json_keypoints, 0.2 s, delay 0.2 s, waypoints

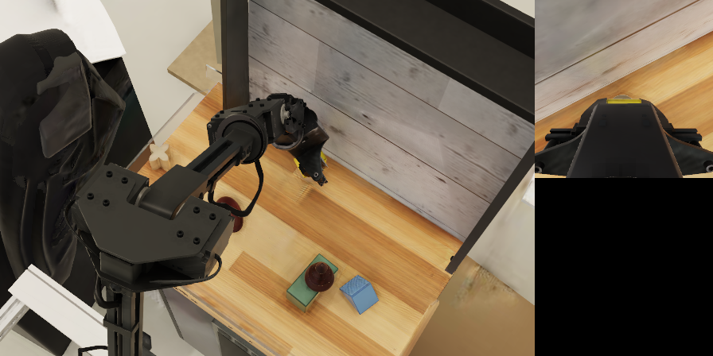R 374 42 53, 34 -17 -92, -47 -88 -1, 29. Camera 14 -150 853, 35 25 -90, 58 -82 0
{"arm": {"points": [333.4, 62.9, 164.1, 385.6, 63.8, 53.3, 362.6, 20.8, 52.8]}}

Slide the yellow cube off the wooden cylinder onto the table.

{"arm": {"points": [328.2, 56.9, 178.7, 375.8, 54.2, 67.4, 362.2, 24.2, 67.2]}}
